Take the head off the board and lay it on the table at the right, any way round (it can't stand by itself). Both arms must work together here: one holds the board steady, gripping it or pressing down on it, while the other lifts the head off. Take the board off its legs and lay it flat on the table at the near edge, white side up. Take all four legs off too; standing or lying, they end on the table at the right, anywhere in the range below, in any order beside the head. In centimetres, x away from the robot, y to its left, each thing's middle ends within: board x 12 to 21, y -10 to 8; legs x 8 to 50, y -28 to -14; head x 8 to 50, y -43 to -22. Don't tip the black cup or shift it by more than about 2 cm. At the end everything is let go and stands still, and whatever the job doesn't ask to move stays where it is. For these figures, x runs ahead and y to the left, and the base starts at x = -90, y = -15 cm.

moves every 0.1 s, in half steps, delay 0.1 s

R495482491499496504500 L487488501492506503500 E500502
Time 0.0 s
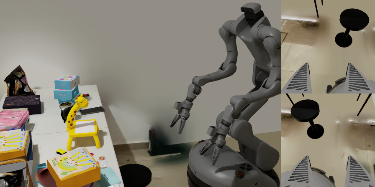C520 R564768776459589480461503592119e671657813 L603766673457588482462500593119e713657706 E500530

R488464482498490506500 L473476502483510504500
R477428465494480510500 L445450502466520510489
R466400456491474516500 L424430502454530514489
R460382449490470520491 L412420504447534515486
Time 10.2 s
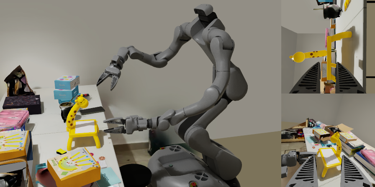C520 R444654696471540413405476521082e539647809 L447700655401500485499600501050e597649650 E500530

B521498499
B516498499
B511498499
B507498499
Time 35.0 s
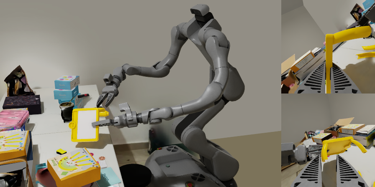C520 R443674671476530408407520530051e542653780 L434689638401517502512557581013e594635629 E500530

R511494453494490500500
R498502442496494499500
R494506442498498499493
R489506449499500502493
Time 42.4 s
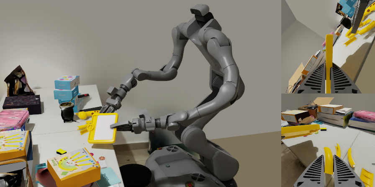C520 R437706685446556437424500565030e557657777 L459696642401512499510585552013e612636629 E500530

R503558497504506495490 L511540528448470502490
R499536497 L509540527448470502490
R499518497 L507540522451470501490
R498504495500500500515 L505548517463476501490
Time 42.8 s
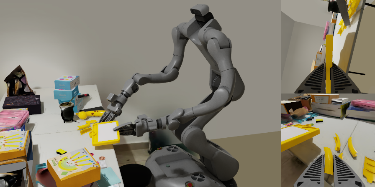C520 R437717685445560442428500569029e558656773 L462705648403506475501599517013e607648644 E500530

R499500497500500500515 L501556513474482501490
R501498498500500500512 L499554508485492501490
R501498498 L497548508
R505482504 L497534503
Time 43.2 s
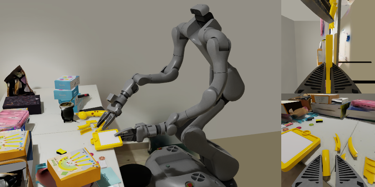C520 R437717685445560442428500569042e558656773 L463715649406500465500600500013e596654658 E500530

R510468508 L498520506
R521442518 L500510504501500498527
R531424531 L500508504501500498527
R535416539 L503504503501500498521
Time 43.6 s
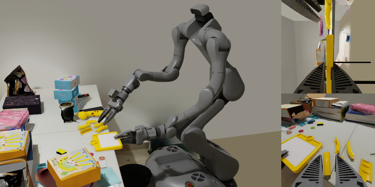C520 R440707687445560442428500569042e560657775 L463718650406500465499600500027e593654661 E500530

R538420542 L504504501
R528442534 L519504507
R519462524 L534506513
R510482514 L559504524e563512508
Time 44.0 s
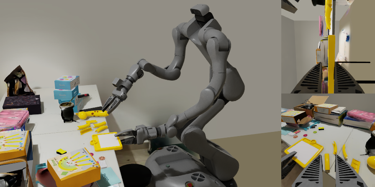C520 R446693693445560442428500569042e563658779 L465718651406500465500600501038e595654661 E500530

R504496506 L581502530e579512510
R503502503 L576512526
L553508518
L525502507
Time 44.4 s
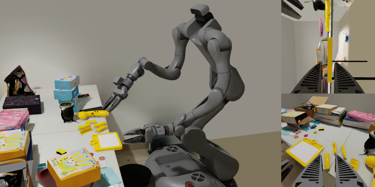C520 R446691694445560442428500569042e563658779 L477719656406501465500600501038e607656661 E500530

L510500502
hold
hold
hold
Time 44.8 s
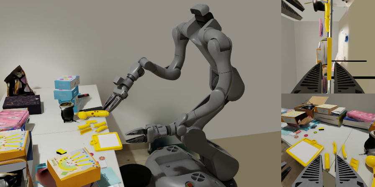C520 R447691694445560442428500569042e563658780 L479719656406501465500600501038e609656662 E500530

hold
hold
hold
hold
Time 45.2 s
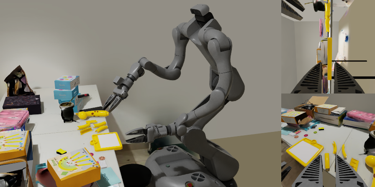C520 R447691695445560442428500569042e563658780 L479719656406500465500600501038e609656662 E500530

hold
hold
hold
hold
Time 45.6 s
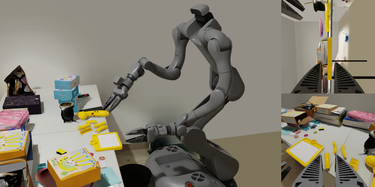C520 R447691695445560442428500569042e563658780 L479719656406500465500600501038e609656662 E500530

hold
hold
hold
hold
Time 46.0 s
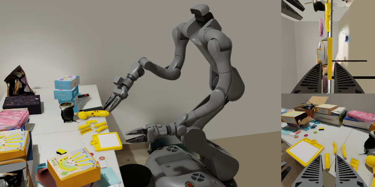C520 R447691695445560442428500569042e563658780 L479719656406500465500600501038e609656662 E500530

done
